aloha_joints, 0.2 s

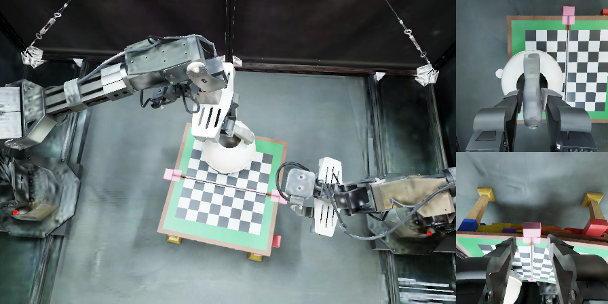R joints 8 -27 46 -19 43 29, -3 -167 160, 16 49 -86, -98 16 -9, 34. L joints 17 19 -31 -7 90 -155, 109 -15 277, -5 -24 -97, -99 17 1, 23. Camera -184 -12 924, 35 0 -94, 4 -100 1
[0.292, 0.335, -0.541, -0.124, 1.562, -2.712, 0.35, 0.148, -0.470, 0.810, -0.338, 0.757, 0.502, 0.53]

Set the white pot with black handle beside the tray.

[0.275, 0.333, -0.569, -0.121, 1.558, -2.727, 0.00, 0.148, -0.470, 0.810, -0.338, 0.757, 0.502, 0.54]
